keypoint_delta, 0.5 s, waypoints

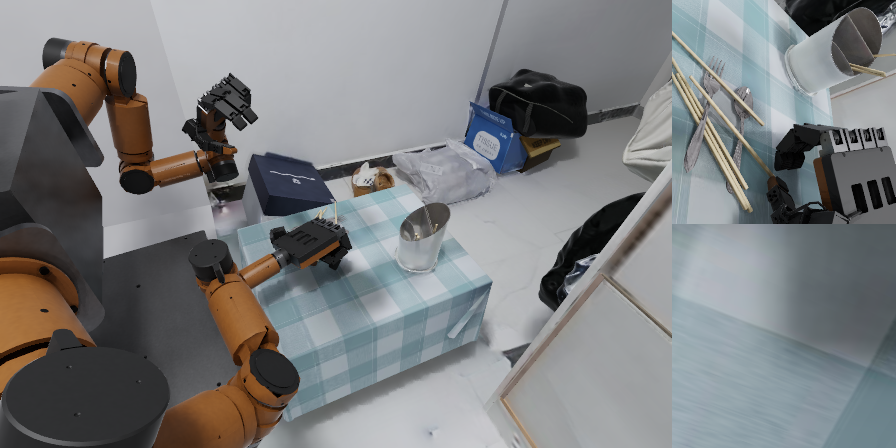R -33 785 663, 18 98 2, -98 18 -10, 25, tips -95 -81 142, -88 -102 141, -63 -119 143, -37 -90 42, -19 -109 35. L -245 488 812, 60 50 -62, 64 -77 1, 84, tips -95 67 155, -127 154 152, -103 174 151, -37 90 43, -19 109 35. Camera 794, 0 70 72, 100 0 0

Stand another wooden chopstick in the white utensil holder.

R503500501495501499504499500t499500500i500500501m500500500r500500501l500500500 L500500500497503500503497500t501501499i500500500m499501500r500500500
